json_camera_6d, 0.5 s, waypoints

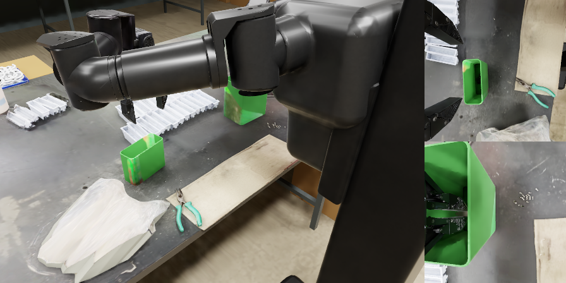R 121 -183 1373, -8 79 61, -75 36 -56, 11. L -197 -68 1037, 0 81 58, -64 45 -62, 103. Camera 740, 0 -81 -58
{"right": {"position": [0.121, -0.183, 1.373], "rotation": [0.655, 0.506, -0.561, -0.751, 0.357, -0.555], "gripper": 0.011}, "left": {"position": [-0.197, -0.068, 1.037], "rotation": [0.765, 0.373, -0.525, -0.644, 0.446, -0.622], "gripper": 0.103}}

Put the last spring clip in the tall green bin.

{"right": {"position": [0.125, -0.158, 1.396], "rotation": [0.655, 0.505, -0.562, -0.751, 0.357, -0.555], "gripper": 0.000}, "left": {"position": [-0.197, -0.068, 1.036], "rotation": [0.767, 0.374, -0.521, -0.642, 0.447, -0.624], "gripper": 0.103}}
